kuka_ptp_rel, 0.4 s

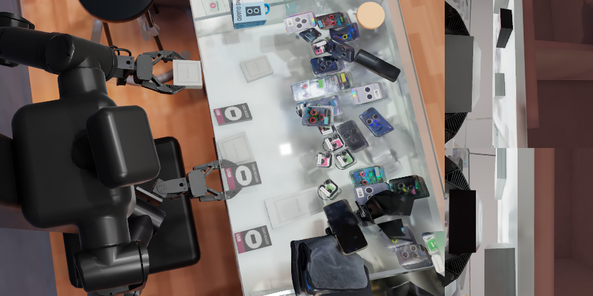R joints 10 -16 56 -79 170 23 53, 318 -29 68, 96 3 -27, -3 100 0, 71. L joints 53 28 -1 -94 -159 35 4, 215 319 88, 92 -17 -34, 18 98 0, 84. Camera 236 -223 1768, 3 17 -99, 98 -18 0

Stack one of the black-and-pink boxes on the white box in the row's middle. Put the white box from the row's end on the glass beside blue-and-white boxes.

R: PTP_REL {A1 -6.85, A2 10.09, A3 7.82, A4 12.54, A5 -0.66, A6 1.56, A7 6.41}
R: GRIP(55.5)
L: PTP_REL {A1 23.14, A2 6.81, A3 9.74, A4 -21.43, A5 3.38, A6 -3.04, A7 -5.69}
L: GRIP(68.5)
